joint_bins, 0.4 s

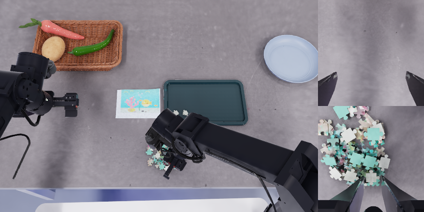R joints 48 98 61 -48 1 -8, 207 -78 24, 4 4 -100, 83 -56 1, 22. L joints -7 86 73 -62 -2 -7, 312 264 139, 24 0 -97, -1 -100 0, 87. Camera -4 -3 848, 41 -2 -91, -3 -100 1

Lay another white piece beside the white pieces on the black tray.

128 128 127 129 128 128 63 128 128 128 128 128 128 255
